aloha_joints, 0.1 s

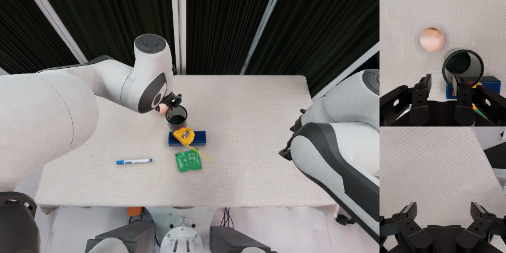R joints 30 -26 -38 -150 -19 127 80, 398 -305 240, 0 0 -100, -88 47 0, 85. L joints 7 13 -23 -127 8 138 -70, 528 103 154, 0 1 -100, 7 -100 -1, 35. Camera 198 1 840, 36 0 -93, 6 -100 2
[0.121, 0.223, -0.395, -2.214, 0.134, 2.414, -1.219, 0.41, 0.528, -0.449, -0.664, -2.611, -0.335, 2.220, 1.397, 1.00]

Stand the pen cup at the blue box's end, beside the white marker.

[0.113, 0.288, -0.386, -2.209, 0.176, 2.467, -1.251, 0.41, 0.527, -0.449, -0.663, -2.611, -0.336, 2.220, 1.397, 1.00]
